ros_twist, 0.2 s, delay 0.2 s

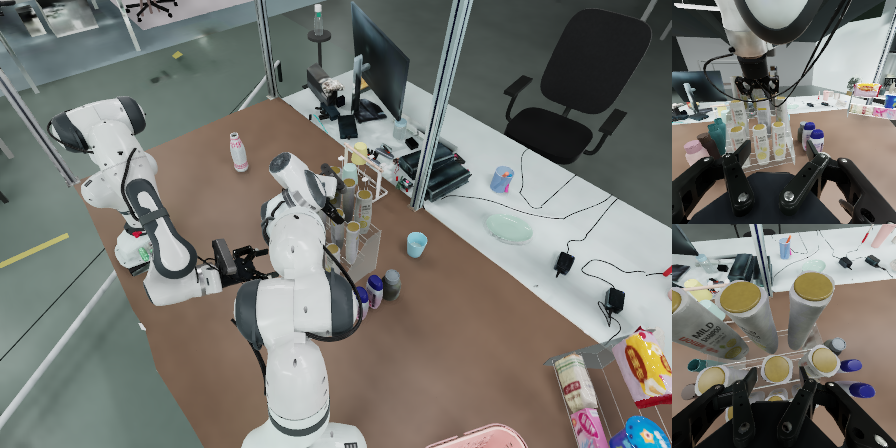R 501 -13 297, 50 -7 -86, -12 -99 1, 70. L 233 -41 291, 95 -21 -22, -21 -98 0, 88. Camera -54 -692 1262, 42 51 -76, 78 -63 0

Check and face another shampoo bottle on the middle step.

right_twist: {linear: {x: 0.014, y: -0.001, z: -0.024}, angular: {x: 0.00, y: 0.00, z: 0.00}}
right_gripper: {position: 0.070}
left_twist: {linear: {x: 0.000, y: 0.000, z: 0.000}, angular: {x: 0.00, y: 0.00, z: 0.00}}
left_gripper: {position: 0.088}
